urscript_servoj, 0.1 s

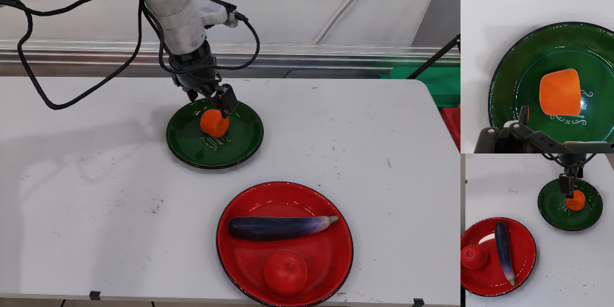R joints -138 -59 -20 -84 -75 -84 39, 614 126 94, 25 -4 -97, -14 -99 0, 88. Camera 141 -191 627, 55 31 -77, 48 -88 -1
servoj([-2.4079, -1.0280, -0.3498, -1.4690, -1.3060, -1.4726, 0.6856])
rq_move(0)

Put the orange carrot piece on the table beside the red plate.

servoj([-2.4343, -1.0190, -0.3609, -1.4785, -1.3291, -1.4429, 0.6864])
